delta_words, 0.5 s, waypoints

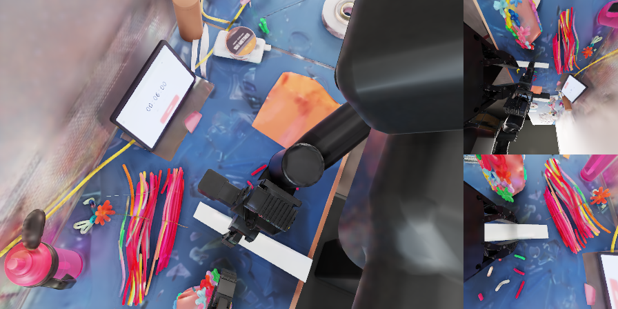R 4 912 99, -24 97 -5, 49 16 86, 47. L -13 703 -21, 18 70 69, 31 -70 64, 41. Camera 949, 0 96 30, 100 0 0

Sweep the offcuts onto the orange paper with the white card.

R right 2 up 38 away 27 tipnear 18 ccw 2 tipleft 10 close 6 L right 17 down 40 away 35 tipaway 0 close 1
